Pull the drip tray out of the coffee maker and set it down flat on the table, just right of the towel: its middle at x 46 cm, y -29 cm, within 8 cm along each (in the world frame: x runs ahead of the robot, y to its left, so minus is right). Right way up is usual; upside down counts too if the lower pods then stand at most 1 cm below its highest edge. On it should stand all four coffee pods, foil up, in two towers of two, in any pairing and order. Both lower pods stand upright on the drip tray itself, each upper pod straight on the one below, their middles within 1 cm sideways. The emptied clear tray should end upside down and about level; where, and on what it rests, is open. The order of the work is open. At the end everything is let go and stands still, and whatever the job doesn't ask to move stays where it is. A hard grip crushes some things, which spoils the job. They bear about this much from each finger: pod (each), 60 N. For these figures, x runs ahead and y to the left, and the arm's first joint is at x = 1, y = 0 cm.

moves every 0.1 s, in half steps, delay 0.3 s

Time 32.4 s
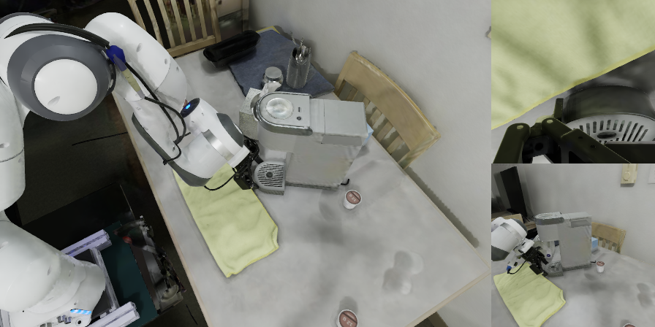C559 R511722367552585491519499598090e428576333

R516488435497486509500
R517486445497490505500
R521486445497492503500
R524486449497492503500
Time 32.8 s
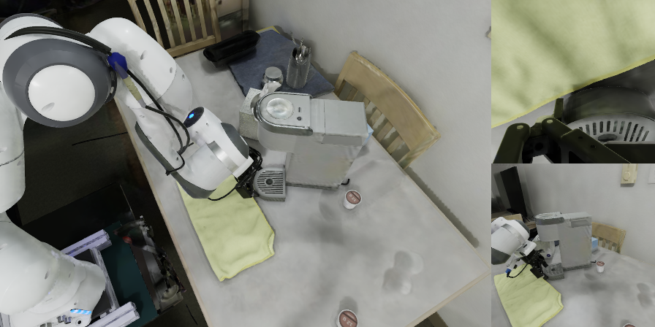C559 R510722361548587494515499599090e430575331

R527486450496494501500
R526486454496496501500
R530486455496496499500
R530486455496494499500
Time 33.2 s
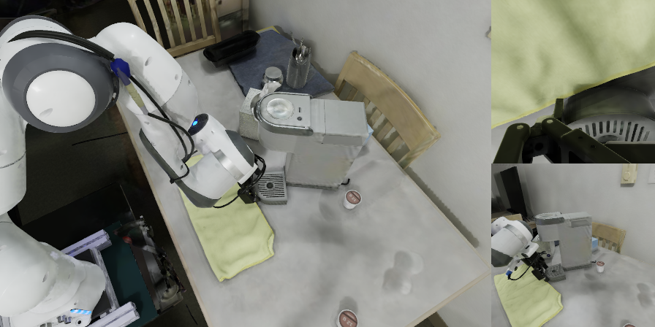C559 R510722357545589498509498600090e432575329

R533484452496494499500
R535486456496494499500
R534486462
R532486467
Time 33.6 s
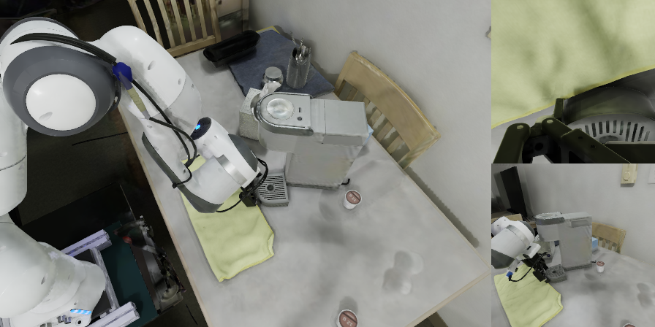C559 R510722355543590499506499600090e433575328

R531486472
R532486474
R532486474
R532486474
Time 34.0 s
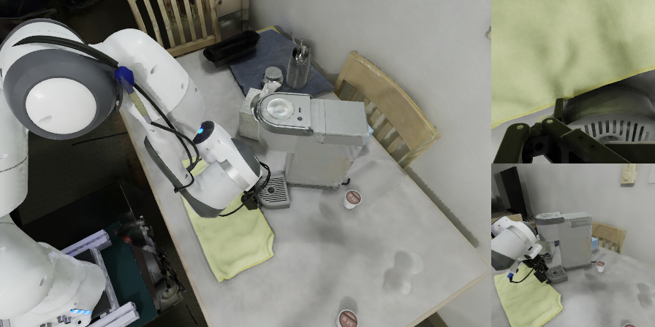C559 R511722353542591500504499600089e434575327

R530486474
R530486476496502495500
R529486479496502495500
R530484480496502495500
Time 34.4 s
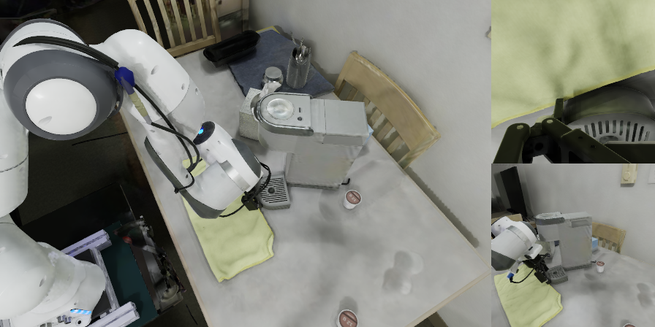C559 R511722353542591500503499600090e434575327

R530484480496504495500
R530484480496504495500
R528484481498504494500
R528484481498504494500
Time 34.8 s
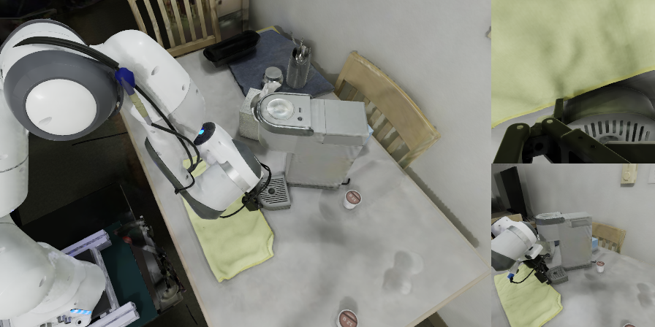C559 R511722352542591499503499600090e435575326

R528484481498504494500
R528486481498504494500
R528486481498504494500
R528486483498504494500
R528486483498506494500
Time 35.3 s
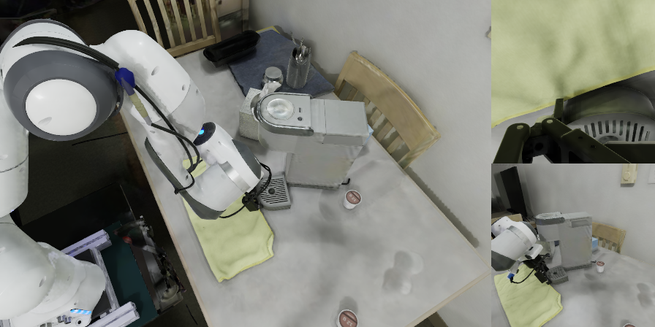C559 R511722352542591499502500600090e435574326

R528486483499506496500
R528486483499506496500
R528486483499506496500
R528486483498504494500
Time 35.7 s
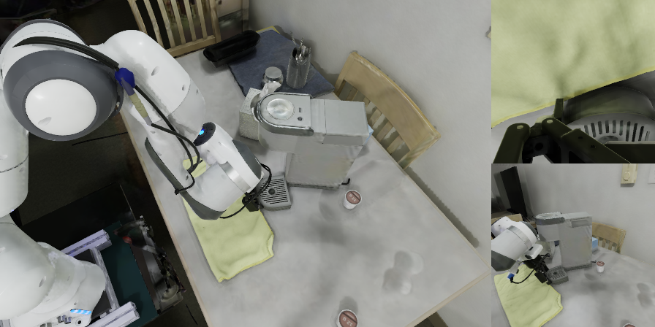C559 R511722352542591499502500600090e435574326

R528484483498504494500
R528484483498504494500
R515488489498498501500
R503490495499494504500
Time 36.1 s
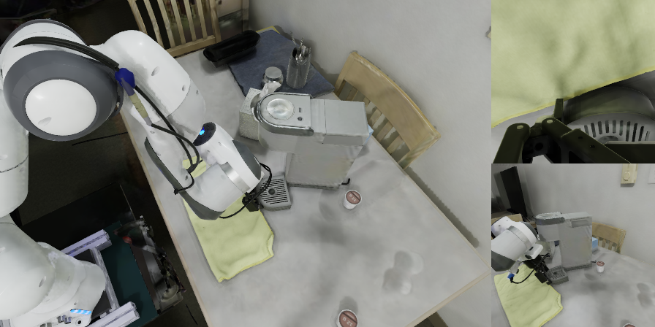C559 R511722352542591499502500600090e435574326

R504490493498490507500
R505490490499488509500
R505490490499488509500
R507490488499486509500
R507490488498488507500
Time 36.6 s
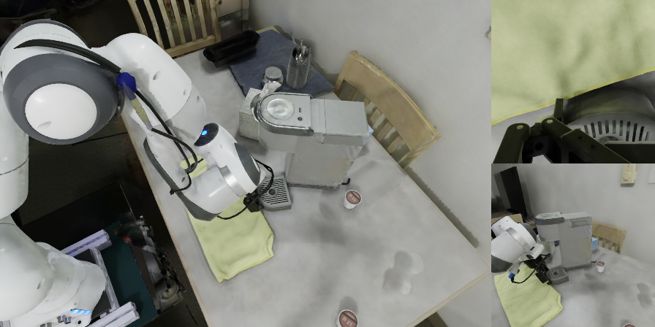C559 R511722351539592500500500600090e436574324

R507490488498488507500
R507488488496488507500
R509488487496488507500
R509488487496488507500
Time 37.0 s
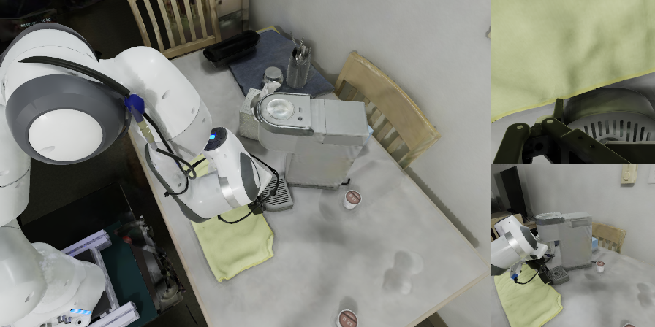C559 R512722350534594504492499600090e440573317

R509488487496488507500
R509488487496488507500
R509488487496488507500
R512486484496490507500
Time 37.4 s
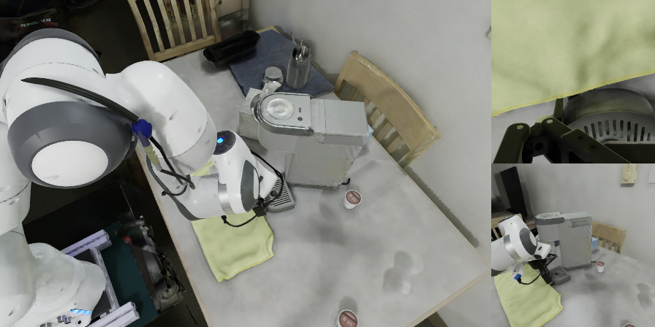C559 R512723349530595505485499599090e444572310

R514486479495492506500
R519486473495494506500
R522486470495496506500
R516486478495496506500
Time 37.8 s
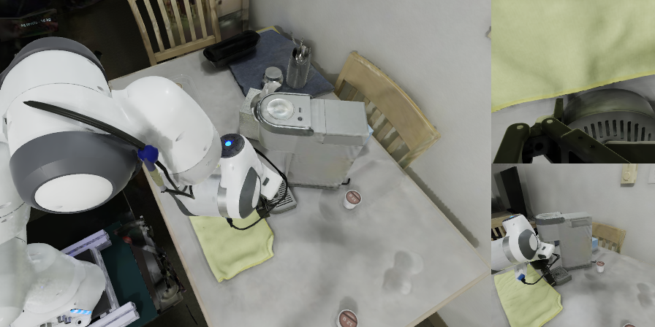C559 R513723347526596507479499598090e447572303

R508490485497494505500
R501492491497494505500
R498494492496494507500
R496496495496494507500
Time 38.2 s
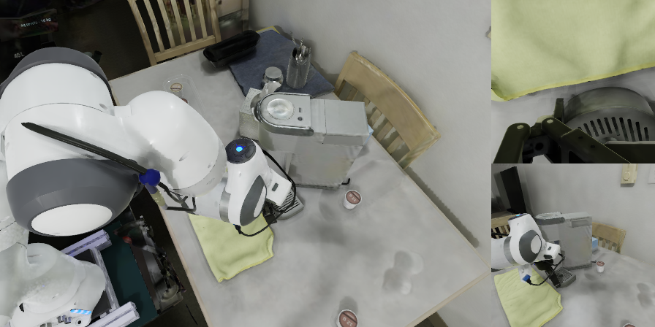C559 R517722342524597506479499598089e448572298

R499496496498494507500
R499498496497496505500
R498498499497496505500
R495500504
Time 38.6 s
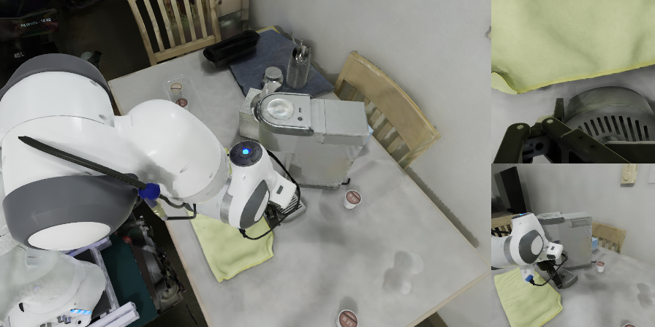C559 R518721340522597506477500597089e449571295

R492500509
R490500509
R490500509
R490500509
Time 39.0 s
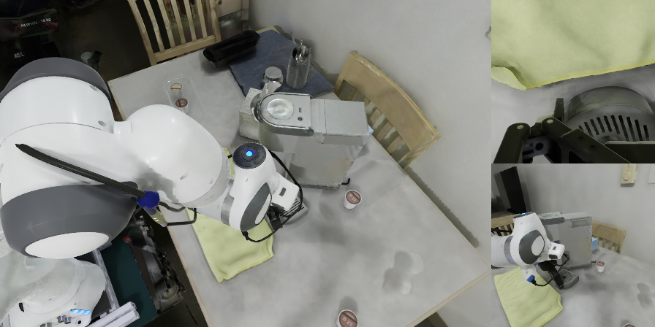C559 R519721338522597505476500597089e449571293

R492500509
R495500506
hold
hold
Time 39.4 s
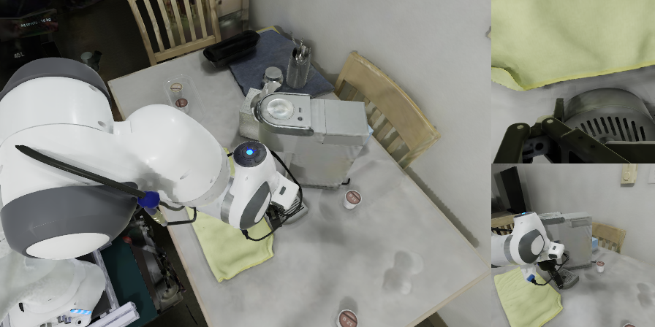C559 R518721339521598505475500597089e449571293

hold
hold
hold
hold
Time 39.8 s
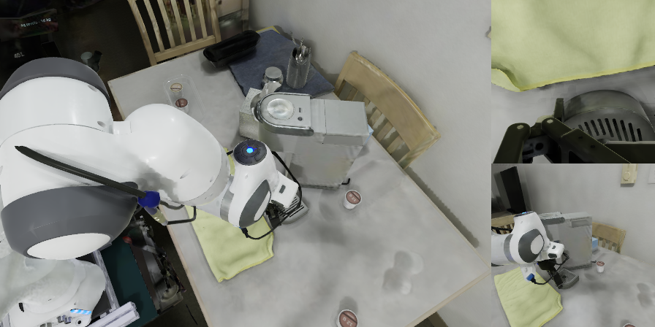C559 R518721340520598505475500597089e449571293

R507500496501510502500
R515500493501520502500
R526502488499534504500
R531502484500546506500
R537502478500544508500
R540504475500536508500
R542504466500526506500
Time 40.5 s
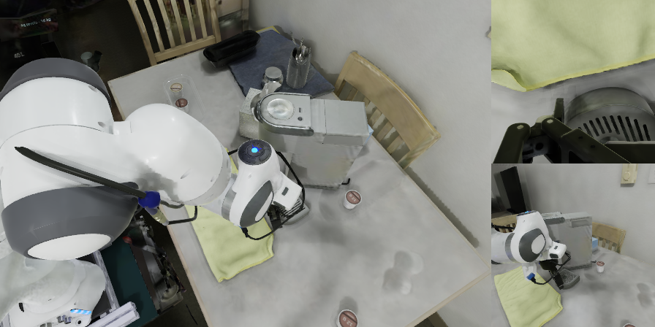C559 R520721338519598503484500599089e449572293

R545506455500516506500
R548506452500510506500
R552506453500506506500
R561506454
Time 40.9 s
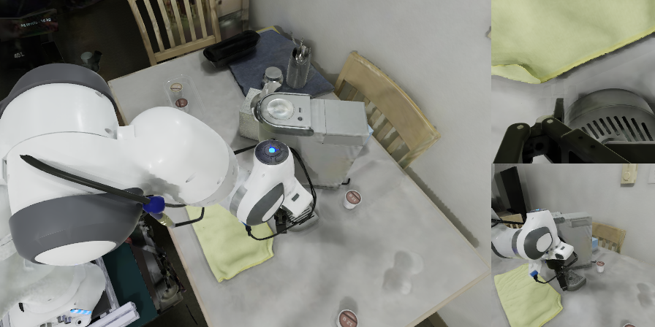C559 R525721334515599500501500600089e451573292

R567506459500504500500
R572506461
R575506465501504498500
R570506468
